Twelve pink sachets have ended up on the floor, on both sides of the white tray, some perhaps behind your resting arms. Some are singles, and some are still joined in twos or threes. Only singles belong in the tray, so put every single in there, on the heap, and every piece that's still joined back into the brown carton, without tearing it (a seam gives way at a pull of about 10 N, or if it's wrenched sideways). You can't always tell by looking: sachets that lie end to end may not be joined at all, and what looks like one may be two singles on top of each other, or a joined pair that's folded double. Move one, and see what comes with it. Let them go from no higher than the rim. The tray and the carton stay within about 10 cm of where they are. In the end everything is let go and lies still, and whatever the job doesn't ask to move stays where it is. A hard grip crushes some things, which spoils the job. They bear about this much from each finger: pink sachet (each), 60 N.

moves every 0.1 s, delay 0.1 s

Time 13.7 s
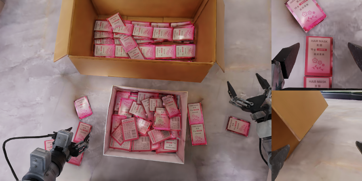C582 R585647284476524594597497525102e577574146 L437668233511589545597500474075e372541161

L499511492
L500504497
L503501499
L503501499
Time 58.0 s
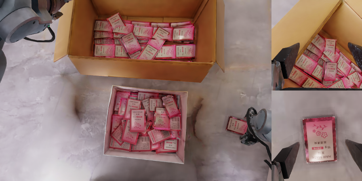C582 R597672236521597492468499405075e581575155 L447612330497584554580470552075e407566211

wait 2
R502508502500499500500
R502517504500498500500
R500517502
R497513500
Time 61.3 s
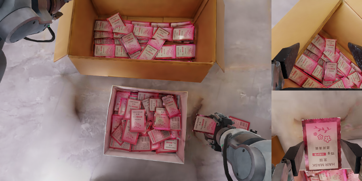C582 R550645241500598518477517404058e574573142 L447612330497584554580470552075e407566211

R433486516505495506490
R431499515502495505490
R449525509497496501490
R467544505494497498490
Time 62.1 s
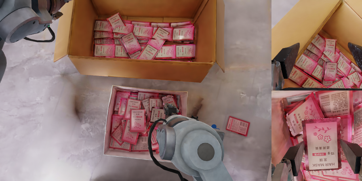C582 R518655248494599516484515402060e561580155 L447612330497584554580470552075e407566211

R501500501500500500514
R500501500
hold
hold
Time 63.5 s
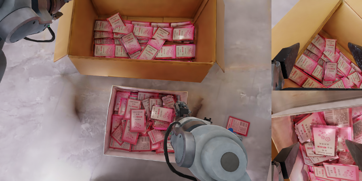C582 R527648248495598519482518403075e568578152 L447612330497584554580470552075e407566211

R558488498501504496500
R555505495498503494500
R551517494496503494500
R535519494495502496500
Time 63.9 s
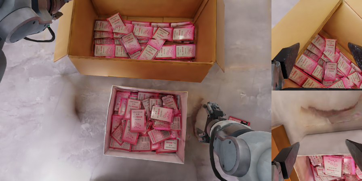C582 R549645247501598520478519404075e577575147 L447612330497584554580470552075e407566211

R523515495496501497500
R509507498e496502500
R503502500e495502499
hold
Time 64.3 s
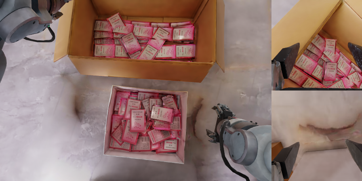C582 R557650246505599515476516404075e579574147 L447612330497584554580470552075e407566211

hold
hold
R509506499498500498500e501500502
R532521498495501495500e502501507
R560536496492503492500e505502512
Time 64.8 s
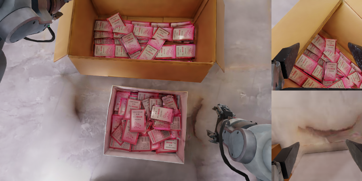C582 R560652245507599513477514404075e578575148 L447612330497584554580470552075e407566211

R580544489489505490500e507502515
R583543483488506490500e507502517
R571535482489506493500e506502516
R546521487493504496500e504501511
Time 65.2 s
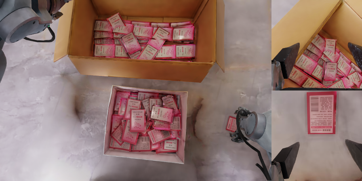C582 R589668239519598497472503404075e580575153 L447612330497584554580470552075e407566211

R521508495497502498500e502500505
R505501500
R501499502
hold
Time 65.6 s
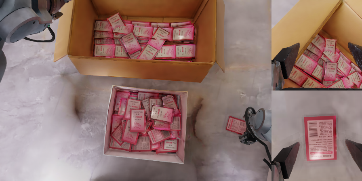C582 R597672237521597492469499405075e581576155 L447612330497584554580470552075e407566211

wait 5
R500510500
R500521501500502500500
R498520499
R498514498
R498507499500500500474e505499502
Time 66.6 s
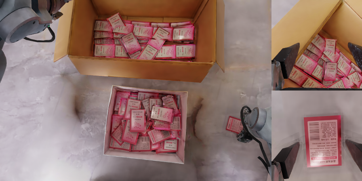C582 R598678237522597492468500405075e579577157 L447612330497584554580470552075e407566211

R497503500500500501474e506498501
R500500500
R500500500500500500510
R500500500500500500510
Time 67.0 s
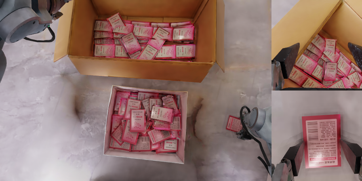C582 R597679238521597492469499405059e581576157 L447612330497584554580470552075e407566211

R500500499500501500508
hold
hold
hold
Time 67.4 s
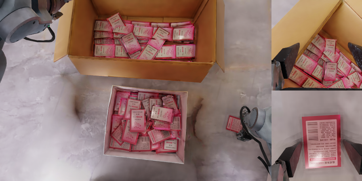C582 R598679238521597492469499405067e581576157 L447612330497584554580470552075e407566211

hold
hold
R499499500
R499499500500500500482
R500500501500500500482
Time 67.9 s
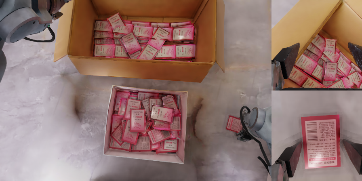C582 R597679237521597492468499405065e581576157 L447612330497584554580470552075e407566211

R500500500500500500487
R500500500500500500492
R500500500500500500492
R500500500500500500492
R499490497
R498480494
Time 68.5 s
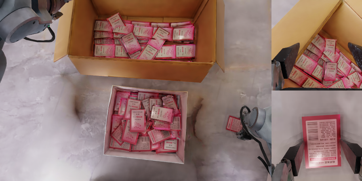C582 R597678237521597492468499405058e581576157 L447612330497584554580470552075e407566211

R495469484
R492462475e518483468
R494476483e515487479
R498492497
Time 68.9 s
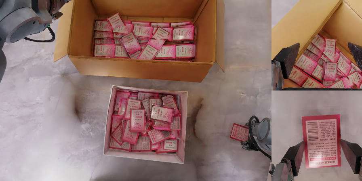C582 R595667230521597491468498405058e585572149 L447612330497584554580470552075e407566211

hold
hold
hold
R486495503503497502490
R472491505505495503490
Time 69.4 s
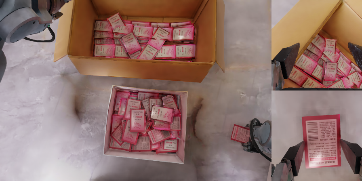C582 R594665230521598493469500405058e586571147 L447612330497584554580470552075e407566211

R452482508507492506490
R439475510509490508490
R435470511509490509490
R435468510508490509490
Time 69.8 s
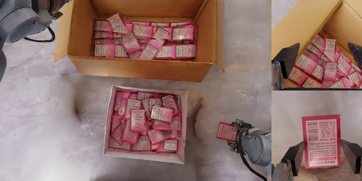C582 R575658233513599505478507403058e584570142 L447612330497584554580470552075e407566211

R435467511508489508490e496500496
R434467509508489508490e496502500
R433470508507490508490
R433472507506490508490
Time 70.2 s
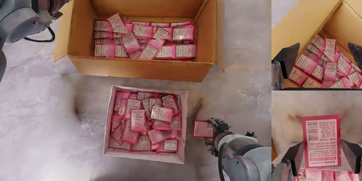C582 R549645237500599516491516402058e581571141 L447612330497584554580470552075e407566211

R431484503504489507490
R431496500502489505490
R447522491498491502490
R465544486495493498490e491508515
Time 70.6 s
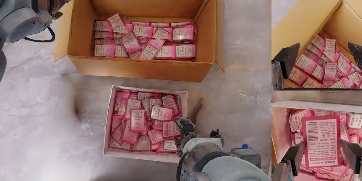C582 R522641238489597520503521402058e575574144 L447612330497584554580470552075e407566211

R486542486495496496490e499505514
R496528491496498497490
R500513497498499499518
R500505500500500500518
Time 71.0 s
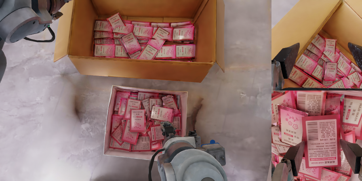C582 R516655234492599514509515401060e572576148 L447612330497584554580470552075e407566211

R499500501500500500514
hold
hold
hold
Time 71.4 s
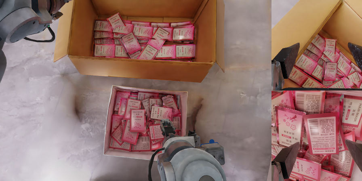C582 R516655234492599513509514401075e573576148 L447612330497584554580470552075e407566211

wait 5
R507490509502500499500
R515481517504500498500
R533471530507502496500
R546466535509503494500
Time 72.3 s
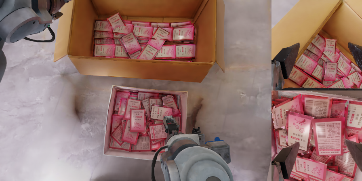C582 R521651238494598516509517402075e575576150 L447612330497584554580470552075e407566211

R556470536509504492500
R559476532508504492500
R562484527506504491500
R561490523505503490500
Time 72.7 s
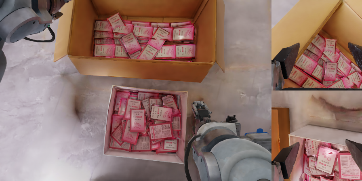C582 R543640251506596527506527404075e583574152 L447612330497584554580470552075e407566211

R544496515502502493500e508496500
R530500509500501495500e502499499
R513501503
R505500501
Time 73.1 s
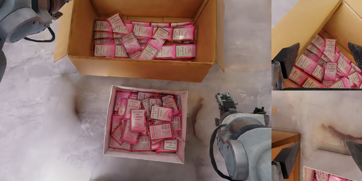C582 R559639256516594529506529404075e587572153 L447612330497584554580470552075e407566211

hold
hold
hold
hold
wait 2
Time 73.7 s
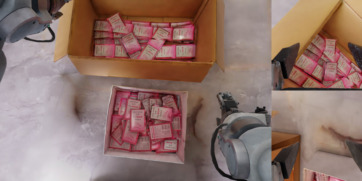C582 R560639256516594529506529404075e587572153 L447612330497584554580470552075e407566211

hold
hold
hold
hold
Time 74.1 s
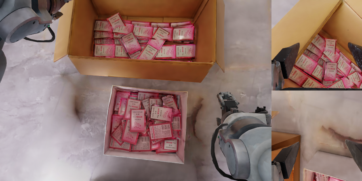C582 R560639256516594529506528404075e587572153 L447612330497584554580470552075e407566211

hold
hold
hold
hold
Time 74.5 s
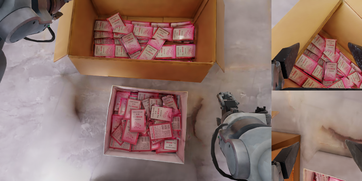C582 R560639256516594529506528404075e587572153 L447612330497584554580470552075e407566211

done
